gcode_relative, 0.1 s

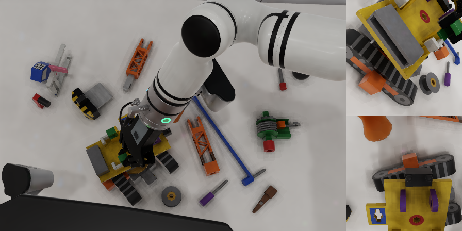R 280 40 119, -19 40 -90, -91 -41 1, 12. L 172 48 61, 14 -72 -68, -32 -68 65, 31. Camera 97 -34 756, 38 -2 -93, -4 -100 0

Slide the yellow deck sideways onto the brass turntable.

T1 G91 G1 X-15.2 Y10.7 Z-10.7 A1.2 B0.4 C4.8 S0.0
T2 G91 G1 X0.0 Y0.0 Z0.0 A0.0 B0.0 C0.0 S30.1
